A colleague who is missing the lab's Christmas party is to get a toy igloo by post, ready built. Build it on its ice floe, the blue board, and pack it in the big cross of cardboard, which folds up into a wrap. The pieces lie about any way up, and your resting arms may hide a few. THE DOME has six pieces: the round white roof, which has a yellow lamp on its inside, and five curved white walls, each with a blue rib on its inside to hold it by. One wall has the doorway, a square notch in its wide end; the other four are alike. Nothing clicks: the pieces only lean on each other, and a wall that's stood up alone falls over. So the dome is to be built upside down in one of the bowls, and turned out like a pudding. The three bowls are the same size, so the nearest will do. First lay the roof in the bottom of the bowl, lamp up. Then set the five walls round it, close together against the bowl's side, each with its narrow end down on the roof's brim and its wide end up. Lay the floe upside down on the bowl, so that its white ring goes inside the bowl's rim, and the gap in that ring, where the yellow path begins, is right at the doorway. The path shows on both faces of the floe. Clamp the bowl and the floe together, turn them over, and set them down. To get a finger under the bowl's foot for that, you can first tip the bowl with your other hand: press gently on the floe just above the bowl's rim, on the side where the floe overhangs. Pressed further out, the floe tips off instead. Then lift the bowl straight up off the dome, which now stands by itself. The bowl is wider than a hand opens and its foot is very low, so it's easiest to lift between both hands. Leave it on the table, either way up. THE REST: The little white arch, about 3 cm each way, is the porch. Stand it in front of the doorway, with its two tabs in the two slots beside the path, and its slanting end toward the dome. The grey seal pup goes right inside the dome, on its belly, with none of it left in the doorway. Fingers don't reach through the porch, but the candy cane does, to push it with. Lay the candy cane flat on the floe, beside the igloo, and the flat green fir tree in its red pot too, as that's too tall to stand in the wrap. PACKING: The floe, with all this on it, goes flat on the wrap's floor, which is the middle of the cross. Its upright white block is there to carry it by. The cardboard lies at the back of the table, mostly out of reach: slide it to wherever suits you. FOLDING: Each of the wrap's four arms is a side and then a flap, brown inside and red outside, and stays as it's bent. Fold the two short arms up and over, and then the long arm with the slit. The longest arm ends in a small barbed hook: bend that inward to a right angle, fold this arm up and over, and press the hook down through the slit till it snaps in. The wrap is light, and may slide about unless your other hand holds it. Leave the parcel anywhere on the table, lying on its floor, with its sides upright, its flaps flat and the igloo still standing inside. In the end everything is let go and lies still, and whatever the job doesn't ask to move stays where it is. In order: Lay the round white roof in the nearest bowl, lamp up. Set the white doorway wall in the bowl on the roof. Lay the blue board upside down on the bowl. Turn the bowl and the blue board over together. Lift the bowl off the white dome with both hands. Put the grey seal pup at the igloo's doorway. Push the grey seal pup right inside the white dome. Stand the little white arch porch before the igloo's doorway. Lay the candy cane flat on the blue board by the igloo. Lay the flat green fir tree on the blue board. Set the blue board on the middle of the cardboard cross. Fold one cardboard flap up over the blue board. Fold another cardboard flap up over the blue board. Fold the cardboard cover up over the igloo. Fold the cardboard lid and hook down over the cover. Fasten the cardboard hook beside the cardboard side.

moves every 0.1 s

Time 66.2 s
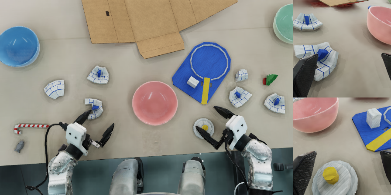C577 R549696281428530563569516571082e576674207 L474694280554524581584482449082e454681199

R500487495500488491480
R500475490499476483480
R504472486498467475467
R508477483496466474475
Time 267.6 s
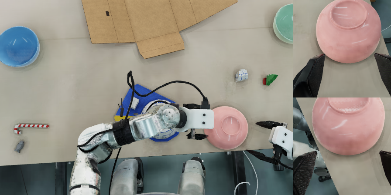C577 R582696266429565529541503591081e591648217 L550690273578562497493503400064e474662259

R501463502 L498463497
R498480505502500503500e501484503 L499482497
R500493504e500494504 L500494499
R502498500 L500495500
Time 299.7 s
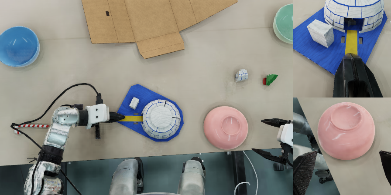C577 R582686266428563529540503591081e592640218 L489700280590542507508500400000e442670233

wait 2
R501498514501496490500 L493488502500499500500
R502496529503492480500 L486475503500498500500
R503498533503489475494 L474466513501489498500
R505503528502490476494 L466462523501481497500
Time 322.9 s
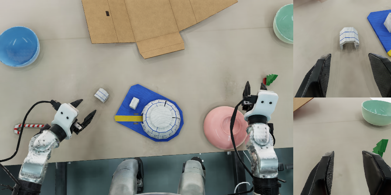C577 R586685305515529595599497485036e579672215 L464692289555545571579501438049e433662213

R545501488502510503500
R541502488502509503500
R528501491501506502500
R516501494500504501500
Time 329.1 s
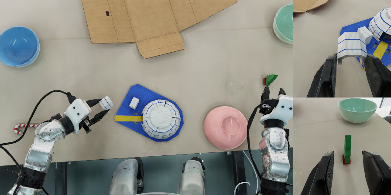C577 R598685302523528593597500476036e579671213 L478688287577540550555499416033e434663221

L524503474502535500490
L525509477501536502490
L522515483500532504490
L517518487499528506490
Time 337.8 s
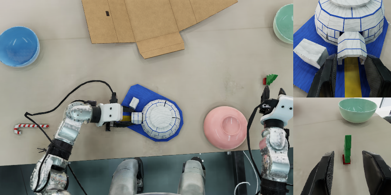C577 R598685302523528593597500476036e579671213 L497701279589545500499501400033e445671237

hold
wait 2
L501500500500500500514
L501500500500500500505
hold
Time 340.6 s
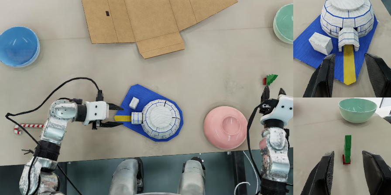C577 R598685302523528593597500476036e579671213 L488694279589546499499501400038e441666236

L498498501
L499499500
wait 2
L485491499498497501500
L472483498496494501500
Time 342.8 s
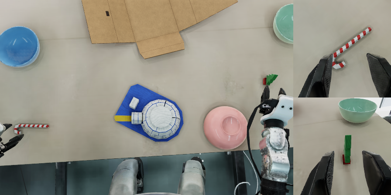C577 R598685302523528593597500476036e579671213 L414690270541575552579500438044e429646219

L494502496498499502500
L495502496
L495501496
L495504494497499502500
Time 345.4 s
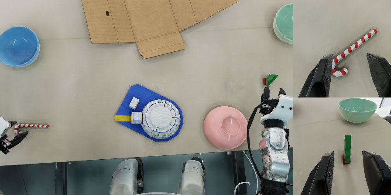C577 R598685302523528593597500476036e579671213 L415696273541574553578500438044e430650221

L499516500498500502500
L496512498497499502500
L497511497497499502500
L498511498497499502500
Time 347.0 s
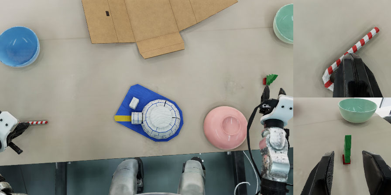C577 R598685302523528593597500476036e579671213 L417701276541575553579501438000e431654224

L497505495
L497505495
L497505495497500502500
L497505495
L497505495
L496504494
L496504494
L496505494
L496505494
L496504495
L497504495
L497504495
L497504495
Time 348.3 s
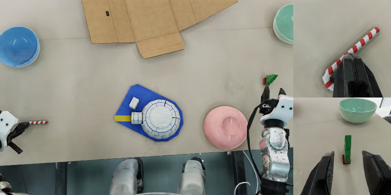C577 R598685302523528593597500476036e579671213 L417701276541575552578501438000e431654224

L496505494
L495505494
L495505494
L496504494
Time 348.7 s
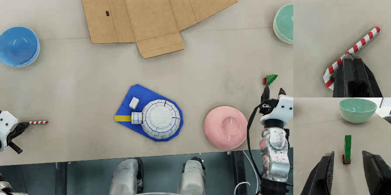C577 R598685302523528593597500476036e579671213 L417701276540575552578501438000e431654224

L497505494
L497504495
L496505494
L496505494
L496505494
L497504494
L497504495
L497504495
L497504495
L497504495
L497504495
L497504495
L497504495
L497504495
L497504495
L497504495
L497504495
L497504495
L497504495
L497504495
L497504495
L497504495
L497504495
L497504495
L497504495
L497504495
L497504495
L497504495
L497504495
L498504495
L498504496
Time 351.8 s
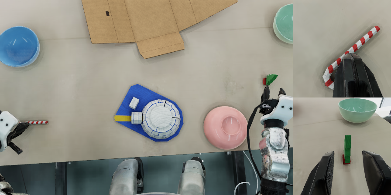C577 R598685302523528593597500476036e579671213 L417701276540575552578501438000e431654224

L497504495
L497504495
L497503496
L498503496
L495497493
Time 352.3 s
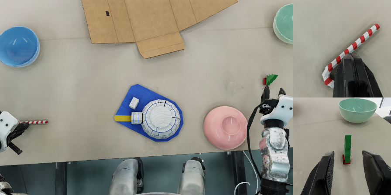C577 R598685302523528593597500476036e579671213 L417702275540576551579501438000e431653224

L492490490
L489477488500499500523
L489469488501499500523
L490464488501499500539
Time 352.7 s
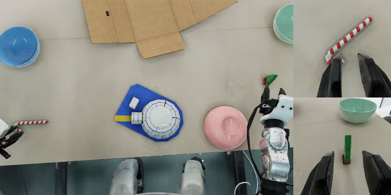C577 R598685302523528593597500476036e579671213 L413694271539577550579500438027e430649221

L491462491501500499526
L494474495501500499512
L496488498
L497496498
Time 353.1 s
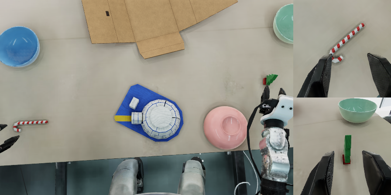C577 R598685302523528593597500476036e579671213 L413687269541576551578500437046e429645219

L496498498
L496498498
L496498499
L497499499
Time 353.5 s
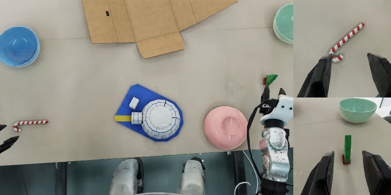C577 R598685302523528593597500476036e579671213 L412687269541576551578500437046e429645219

L497499499
L497499498
L497499498
L497499498
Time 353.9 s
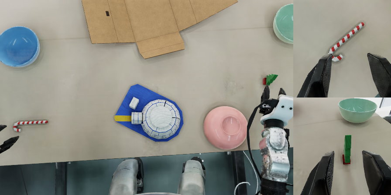C577 R598685302523528593597500476036e579671213 L412687269541576551578500438046e429645219

L496498499
L496499499
L496499499
L497501497
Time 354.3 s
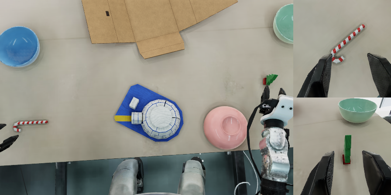C577 R598685302523528593597500476036e579671213 L412686270541575552578500438046e429645219

L497501497
L497501497
L497499498
L497499498
L497499498
L497499498
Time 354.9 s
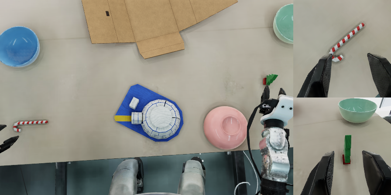C577 R598685302523528593597500476036e579671213 L412687269541576551578500438046e429645219

L497499498
L496499499
L496498499
L496499499
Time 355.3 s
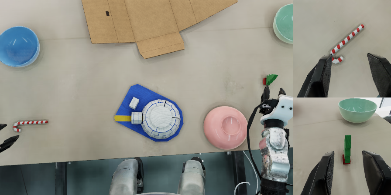C577 R598685302523528593597500476036e579671213 L413686269541575551578500437046e429645219

L496501497
L496500498
L496501497
L496501497
L496501497
L497501497
L498509501497497502500
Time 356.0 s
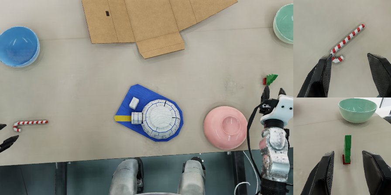C577 R598685302523528593597500476036e579671213 L412686270541576551578500438046e429645219

L500517505496496503500
L501524508495496503500
L502527507494496503500
L501525506494496503500
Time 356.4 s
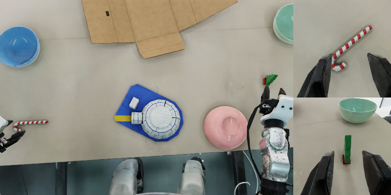C577 R598685302523528593597500476036e579671213 L414693274538578550581499441046e429648221

L499522503495496504500
L499517502496497503500
L499514501497498502500
L500512502
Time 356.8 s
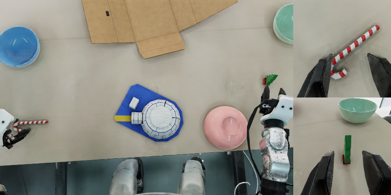C577 R598685302523528593597500476036e579671213 L415699276536580549582499442046e430650223

L499511501
L497507499498499502500
L498507499
L498508499
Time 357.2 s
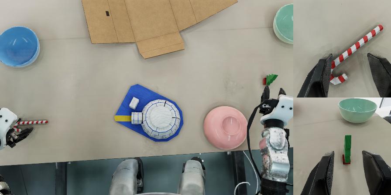C577 R598685302523528593597500476036e579671213 L416701276535580548582499442046e431652224

L498507499
L497507498
L497507498
L497505498
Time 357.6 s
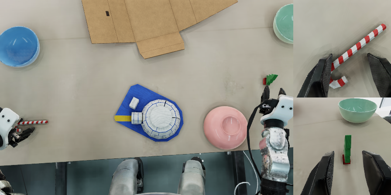C577 R598685302523528593597500476036e579671213 L416703277535580548582498443046e431653224

L496503498
L497502498
L497502498
L498502498
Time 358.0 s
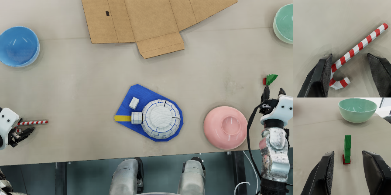C577 R598685302523528593597500476036e579671213 L416703277535580548582499443046e431653225

L497502497
L498502498
L498502498
L498502498
L498502497
L498502497
L497502497
L497502497
L497502497
L498502498
L497502497
L497502497
L497502497
L497502497
L497502497
L497502497
L497502497
L497502497
L497502498
L498501498
L499501498499499501460
L500501499500500500460
L498502499500499500469
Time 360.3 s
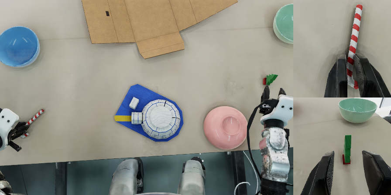C577 R598685302523528593597500476036e579671213 L415703276534581548582500443009e431653224

L499502500500499500489
L501501500499500500494
L501501500499500500494
L500502499499499500494
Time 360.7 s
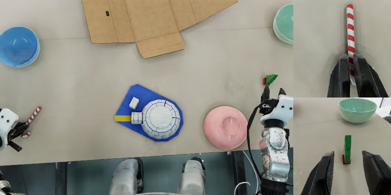C577 R598685302523528593597500476036e579671213 L415703276534581548582499443007e431653224

hold
hold
L499502499
L499502499
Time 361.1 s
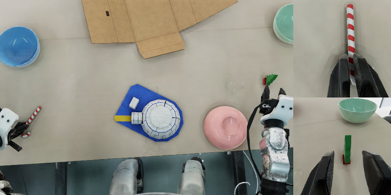C577 R598685302523528593597500476036e579671213 L415703276533581548583500443007e431653224

L500502499
hold
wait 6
L501493499
L502486499
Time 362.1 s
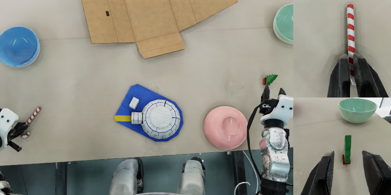C577 R598685302523528593597500476036e579671213 L415703275533582547583499444007e431652224

L510476501500503499494
L518468506502505498494
L535474508502513496494
L550485508500520494494
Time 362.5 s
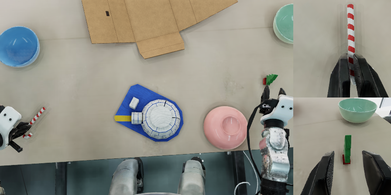C577 R598685302523528593597500476036e579671213 L420697275536583543579497439007e429647221

L559494508500526494494
L560498506500529496494
L561502503500530497494
L560502502501531499494
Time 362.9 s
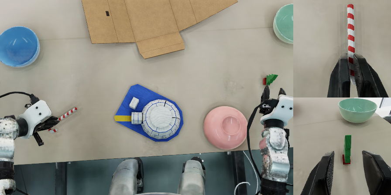C577 R598685302523528593597500476036e579671213 L443697278555579525552491415007e430649225

L559502502502531500494
L558502502503531501494
L552501502504529502494
L546501502505526503494
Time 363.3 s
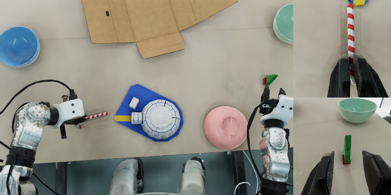C577 R598685302523528593597500476036e579671213 L463699279561579506519493402007e433654232

L536500502505521503494
L529500502505517502494
L522501502504511501494
L519502502504507501494
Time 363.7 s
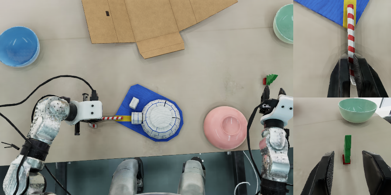C577 R598685302523528593597500476036e579671213 L472702279559581498502495400007e436657236

L512498503503504500494
L506495504503502500494
L503494504503501499494
L503494504503501499494
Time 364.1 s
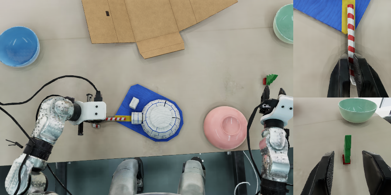C577 R598685302523528593597500476036e579671213 L474702279559581497501496400007e437658237

L503494504503501499494
L502494503
L502494503
L502494503
L502494503
L502494503
L502494503
L502494503
L502494503
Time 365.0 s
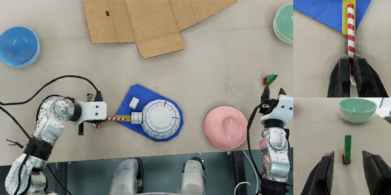C577 R598685302523528593597500476036e579671213 L474702279559581498501497400007e437658237

L501495503
L501495503
L501496502
L500497502
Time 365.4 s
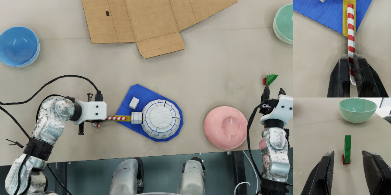C577 R598685302523528593597500476036e579671213 L475702279559581498500497400007e437658237

L500497502
L500497502
L500498502
L500498502
L500497502
L500497502
L500497502
L500498502
L504497503502501500493
L507497504
L512497504503501501493
L514498503
